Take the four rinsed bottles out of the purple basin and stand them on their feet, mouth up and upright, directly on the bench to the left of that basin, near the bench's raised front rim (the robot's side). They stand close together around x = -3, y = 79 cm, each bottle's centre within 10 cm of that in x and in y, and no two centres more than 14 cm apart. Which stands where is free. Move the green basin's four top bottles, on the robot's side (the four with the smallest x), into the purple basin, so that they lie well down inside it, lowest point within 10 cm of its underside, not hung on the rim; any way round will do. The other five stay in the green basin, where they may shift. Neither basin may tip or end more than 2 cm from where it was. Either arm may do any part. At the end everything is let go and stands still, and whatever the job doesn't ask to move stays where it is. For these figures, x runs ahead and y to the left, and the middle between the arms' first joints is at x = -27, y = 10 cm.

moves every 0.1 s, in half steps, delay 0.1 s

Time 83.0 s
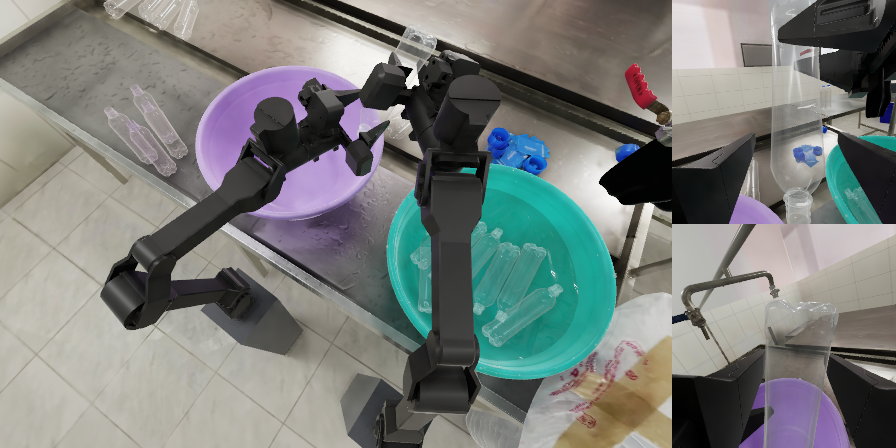C566 R529591363479500598590539520049 L521611357585494553553507416075

L506498504
L508498504
L508498505
L508498505
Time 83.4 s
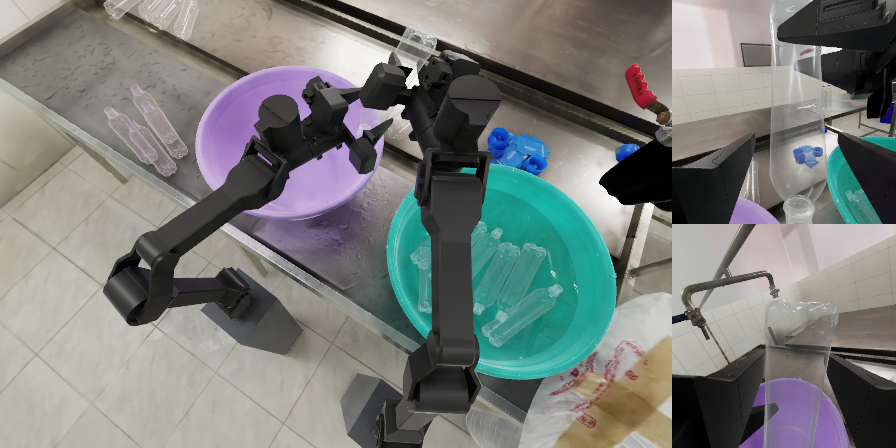C566 R529591363479500598590539520049 L522611357585494553553507416075

L508498504
L506498504
L503498501500500500495
L501500502498500501495
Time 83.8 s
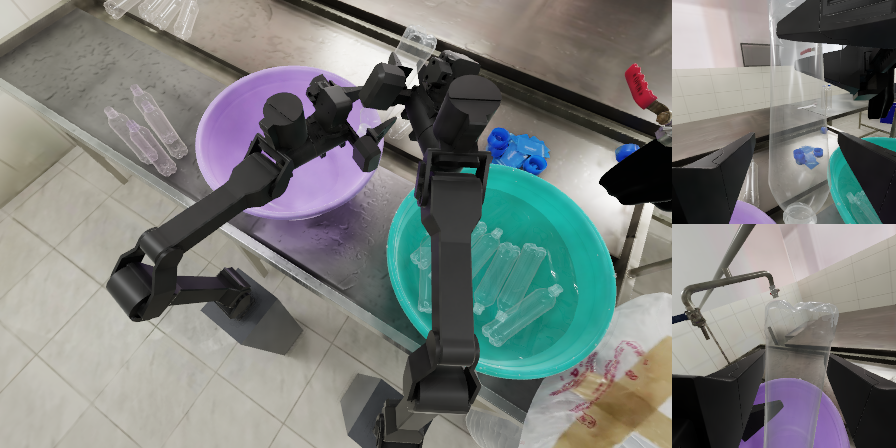C566 R529591363479500598590539520049 L524611358585494553553507416073

L500498500500500500492
L500498500500500500492
L500502500500500500492
L500500500500500500492
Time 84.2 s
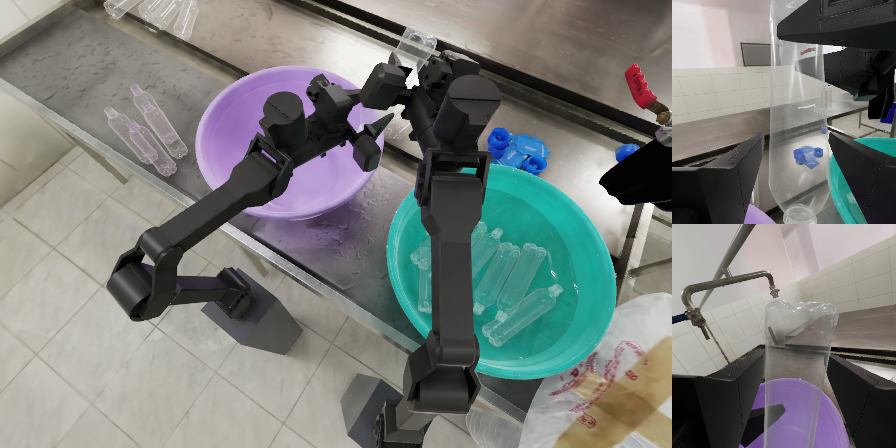C566 R529591363479500598590539520049 L524611358585495553553507416058

L500502500500500500492
L500498500500500500492
L500500500500500500495
L500498500500500500492
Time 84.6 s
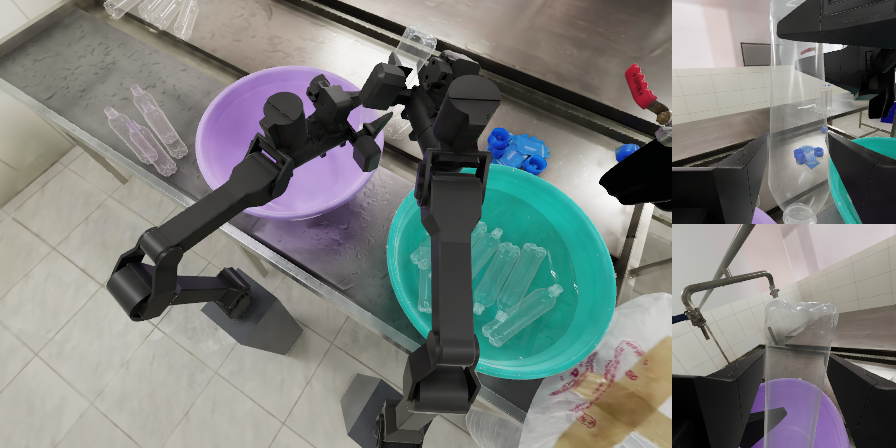C566 R529591363479500598590539520049 L524611358585495553553507416050

L500500500500500500492
L500498500500500500495
L500500500500500500492
L500500500500500500495
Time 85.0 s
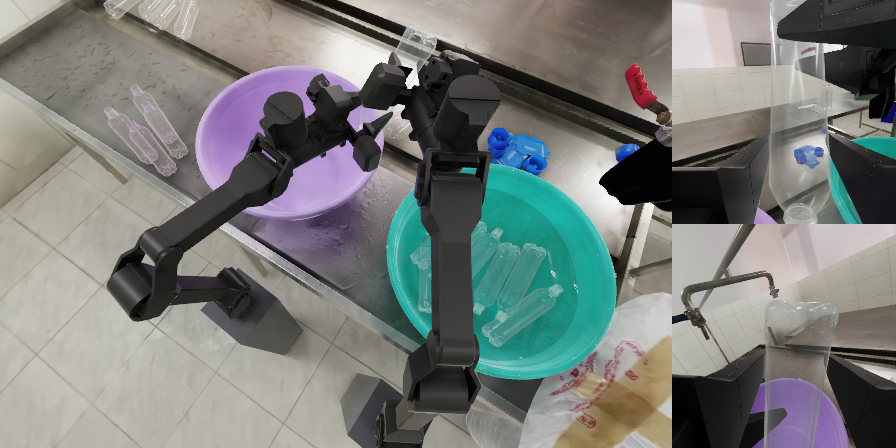C566 R529591363479500598590539520049 L524611359584495553554508416048

L500500500500500500495
L500500500500500500495
L500500500500500500506
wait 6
R502500499500500500534
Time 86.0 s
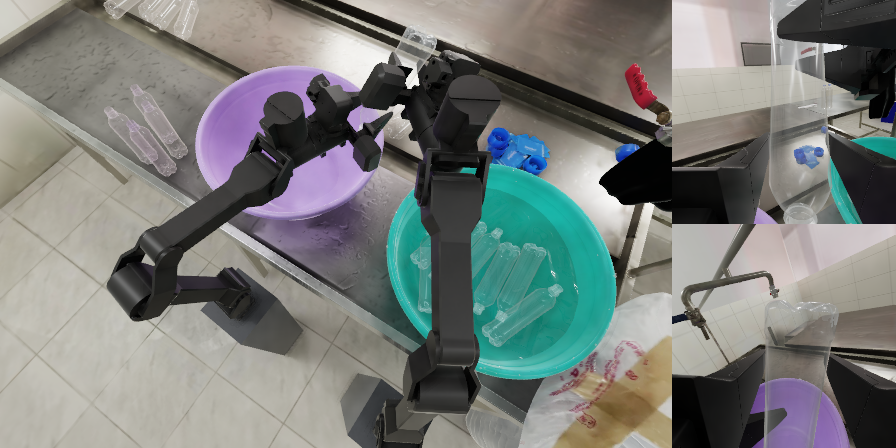C566 R529591363479499598590539520049 L524611359584495553554508416047

R500500500500498500534
R500500500500498500523
hold
hold
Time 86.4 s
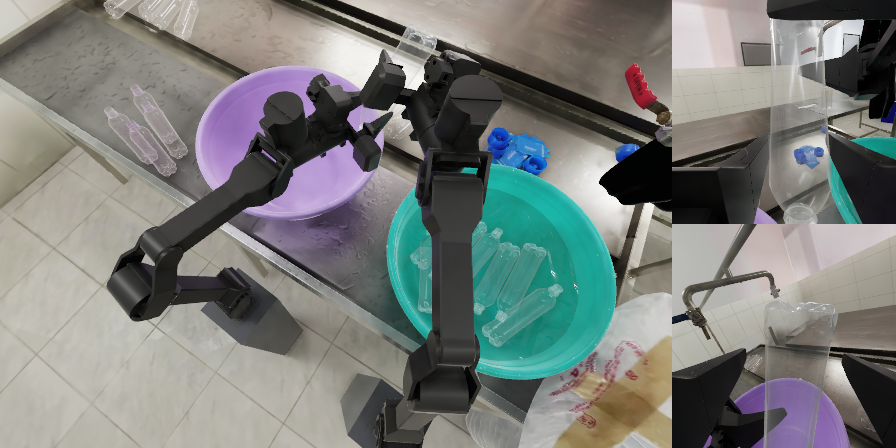C566 R529591363478499598590539520083 L524611359584495553554508416047

hold
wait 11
L488510509491494499500
L467526527474482499500
L463532531470478499500
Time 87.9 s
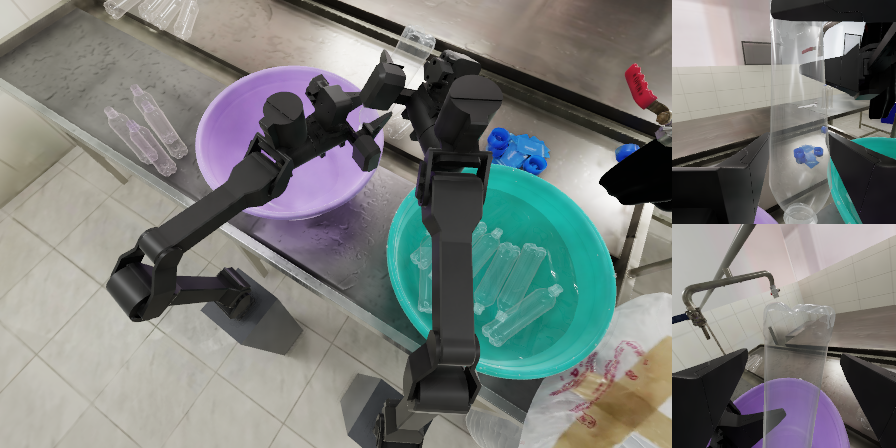C566 R529591363478499598590539520082 L522612359583497556556504417047

L479520519483486500500
L494504502
hold
hold
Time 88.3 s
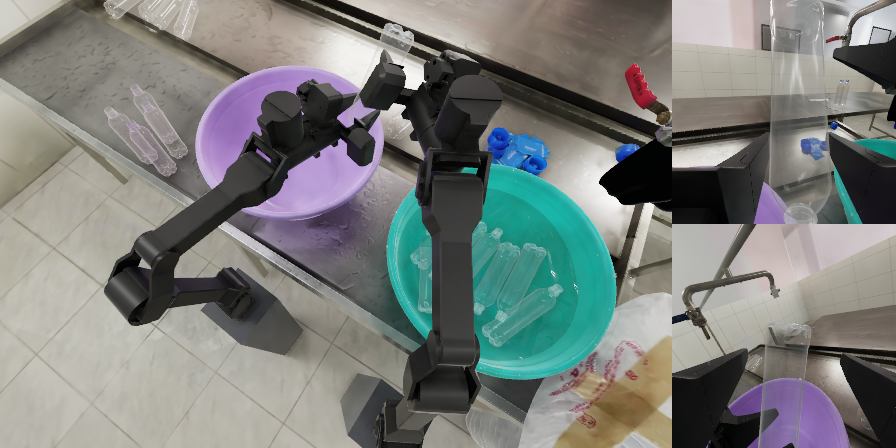C566 R529591363478499598590539520082 L518615363578503563563495422047

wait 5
L496524517493496505500
L487592552473486519500
L465680590449470536500
L430752603431456549500
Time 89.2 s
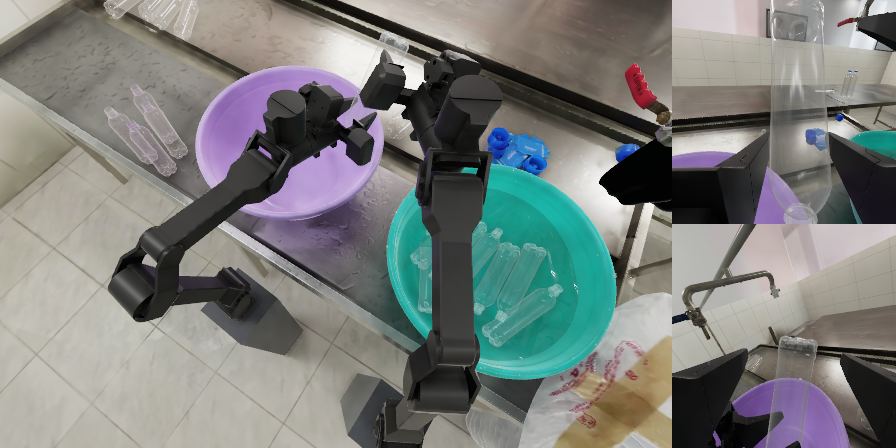C566 R529591363478499598590539520082 L516627369573517566568492427048

L391784584420450556500
L362778543419450556500
L356742503425454552500
L376682478439464542500
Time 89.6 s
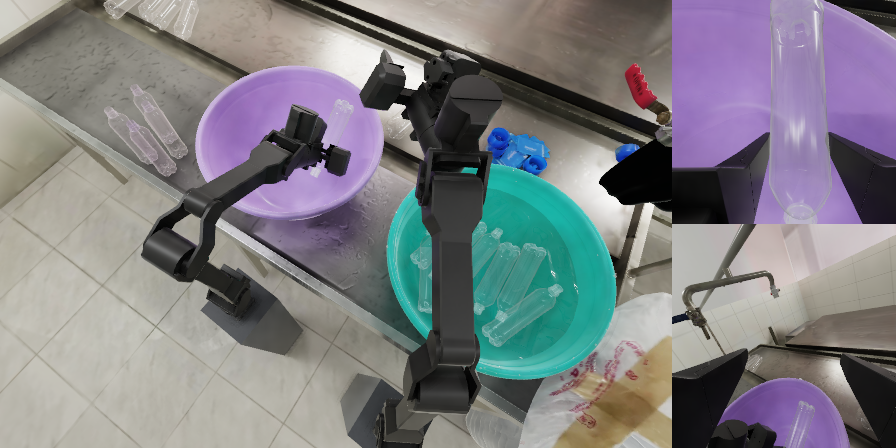C566 R529591363478499598590539520082 L493680380533573560591493459048

L418608475461478527500
L465542487485492510500
L492508496
hold
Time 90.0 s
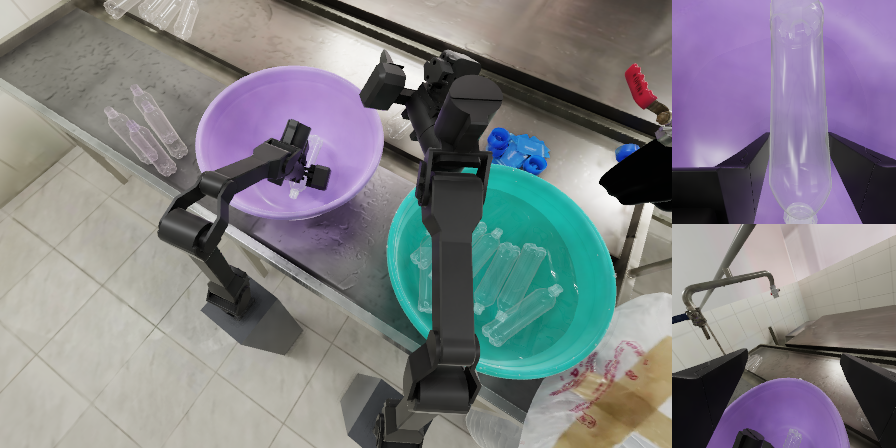C566 R529591363478499598590539520082 L478699377512589544596500472048

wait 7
L501504502
L501510504
L501512504
L500510504
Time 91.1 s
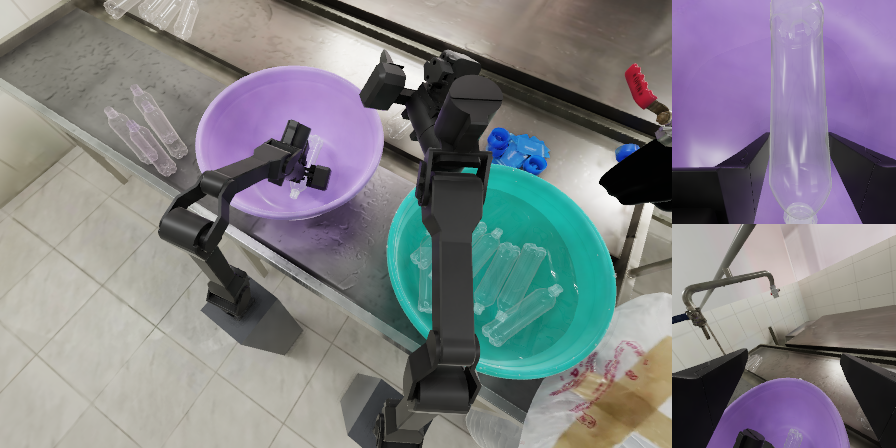C566 R529591363478499598590539520082 L479700377513589544596500472048

L501510504
L501508504
L501508502
L501508502
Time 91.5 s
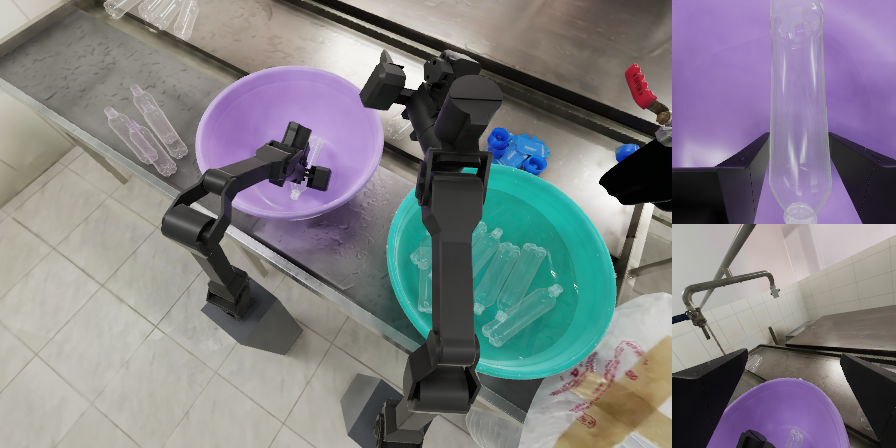C566 R529591363478499598590539520082 L479702377513589544596500472048

L501510504
L501510504502500499500
L501510504
L501508502
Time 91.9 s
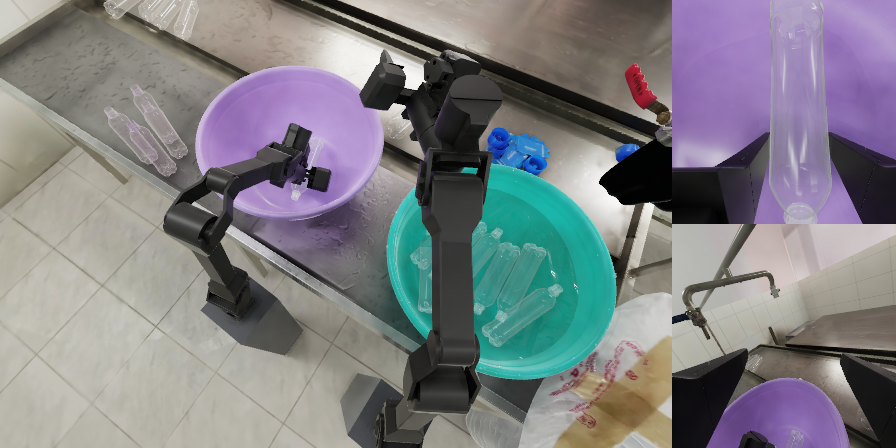C566 R529591363478499598590539520082 L479704378513589544596500472048

L501508502
L501506502
L501502502502500499514
L500500500502500499514
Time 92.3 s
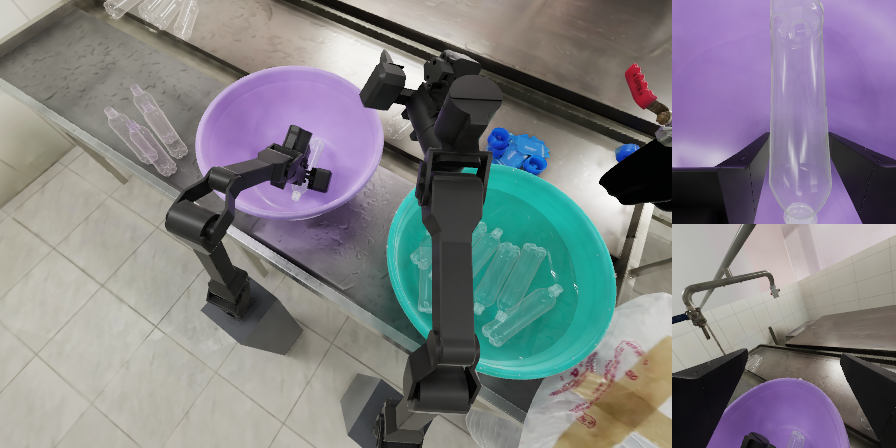C566 R529591363478499598590539520082 L479705378513589545596500472050

L501500502500500500508
hold
hold
hold
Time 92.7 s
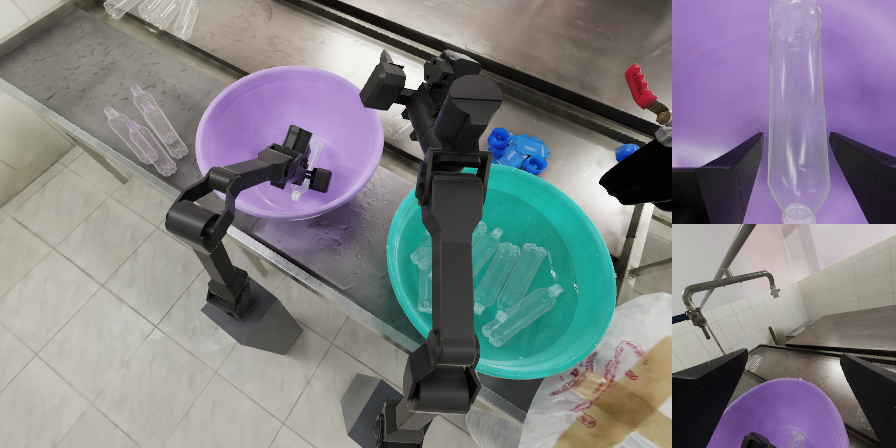C566 R529591363478499598590539520082 L479705378513588545596500472060

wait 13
R517502494498504501500
R560504471494514500500
R617510437487526500500
R660518397482538503500
